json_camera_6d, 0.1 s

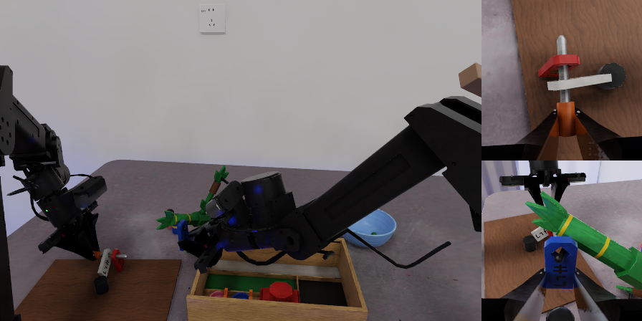R -97 145 596, -87 21 44, 36 -34 87, 23. L -302 189 671, 45 86 26, -13 35 -93, 13. Camera 478, 0 -93 -38
{"right": {"position": [-0.097, 0.145, 0.596], "rotation": [-0.330, -0.916, -0.226, 0.358, -0.344, 0.868], "gripper": 0.023}, "left": {"position": [-0.302, 0.189, 0.671], "rotation": [0.886, -0.381, -0.263, -0.125, 0.350, -0.928], "gripper": 0.013}}

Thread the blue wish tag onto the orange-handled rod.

{"right": {"position": [-0.097, 0.145, 0.596], "rotation": [-0.330, -0.916, -0.226, 0.358, -0.344, 0.868], "gripper": 0.013}, "left": {"position": [-0.305, 0.203, 0.653], "rotation": [0.888, -0.366, -0.280, -0.136, 0.373, -0.918], "gripper": 0.000}}
